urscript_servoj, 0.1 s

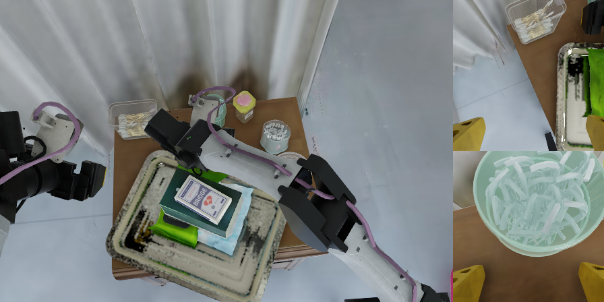R joints 50 147 124 -48 37 57, 433 54 31, 63 -19 -75, -24 -97 4, 79. L joints 5 71 65 -55 13 22, 298 299 201, 49 -18 -85, -34 -94 0, 86. Camera 16 26 847, 41 -1 -91, -7 -100 -2
servoj([0.8807, 2.5628, 2.1558, -0.8298, 0.6502, 0.9906]) # right
rq_move(41) # right
servoj([0.0844, 1.2331, 1.1262, -0.9555, 0.2206, 0.3788]) # left
rq_move(24) # left

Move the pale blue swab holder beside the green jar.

servoj([0.8693, 2.3083, 1.9580, -0.8307, 0.6337, 0.9571]) # right
rq_move(39) # right
rq_move(21) # left
